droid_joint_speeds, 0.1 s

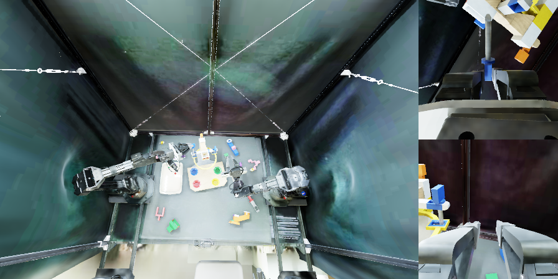R joints 11 6 38 91 -90 -48, 157 -128 223, 98 19 -1, 19 -98 7, 17. L joints 29 -28 44 65 -4 83, 194 105 317, 42 -87 -25, 69 49 -53, 8. Camera -218 19 1240, 44 -2 -90, 1 -100 2

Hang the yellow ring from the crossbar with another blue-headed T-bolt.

[0.00, 0.00, 0.00, 0.00, 0.00, 0.00, 0.72, 0.19, 0.10, 0.09, -0.43, -0.61, 1.04, 1.00]
